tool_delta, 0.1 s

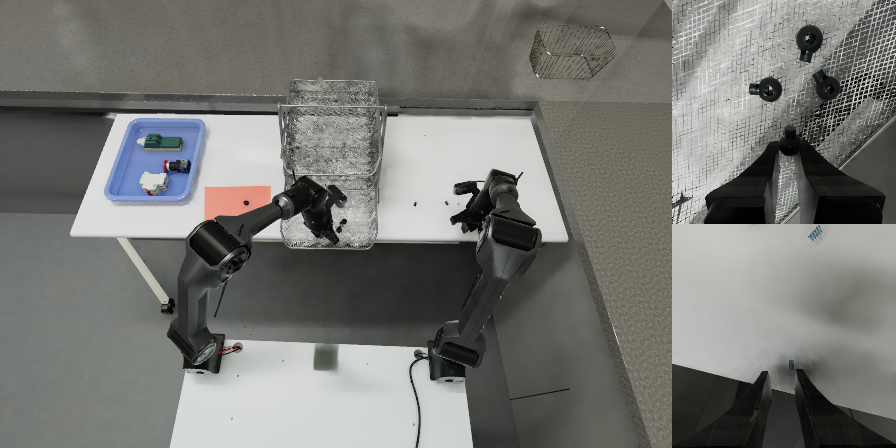R 389 956 511, -5 100 -4, 96 6 27, 17. L -40 916 475, 7 100 5, 64 -1 -77, 14. Camera 978, 0 88 48, 100 0 0

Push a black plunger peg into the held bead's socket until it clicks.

R508511492493504499499 L499501500500499500486
